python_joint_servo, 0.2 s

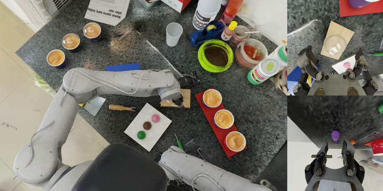R joints 33 -69 -46 -128 4 9 74, 234 -197 61, -2 -40 -92, 100 -3 0, 45. L joints 3 -72 -1 -74 7 19 -64, 521 25 70, 26 -18 -95, -58 -82 0, 120. Camera 182 -13 1174, 22 15 -97, 56 -83 0
right.servo_j([0.579, -1.200, -0.799, -2.229, 0.079, 0.153, 1.283])
right.gripper.move(0.045)
left.servo_j([0.058, -1.253, -0.021, -1.287, 0.127, 0.337, -1.110])
left.gripper.move(0.120)

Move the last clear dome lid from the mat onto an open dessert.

right.servo_j([0.558, -1.330, -0.825, -2.171, 0.119, 0.188, 1.275])
left.servo_j([0.085, -1.261, -0.010, -1.270, 0.134, 0.330, -1.086])
